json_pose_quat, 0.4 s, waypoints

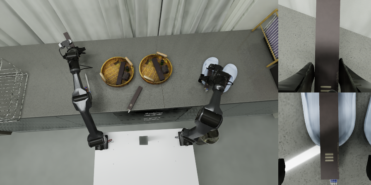R 331 -459 75, 25 -10 -96, -41 -91 -1, 100. L 616 446 129, 70 30 -65, 40 -92 1, 27. Camera -43 -8 1017, 33 2 -94, -5 -100 -3
{"right": {"position": [0.331, -0.459, 0.075], "rotation": [0.024, 0.968, -0.209, 0.133], "gripper": 0.100}, "left": {"position": [0.616, 0.446, 0.129], "rotation": [0.083, -0.889, -0.186, -0.410], "gripper": 0.027}}

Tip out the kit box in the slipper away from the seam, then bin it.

{"right": {"position": [0.324, -0.459, 0.097], "rotation": [0.028, 0.968, -0.209, 0.134]}, "left": {"gripper": 0.025}}
